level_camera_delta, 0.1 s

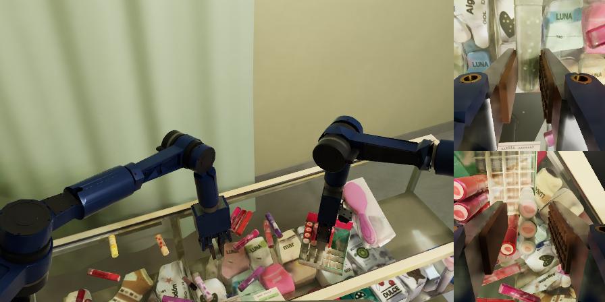R 219 825 631, -1 100 -2, -33 -2 -95, 31. L -41 897 649, 6 100 2, 94 -6 34, 15. Camera 936, -1 65 76, 100 2 0

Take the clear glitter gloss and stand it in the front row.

R496490502500500504501 L505489499506508502494
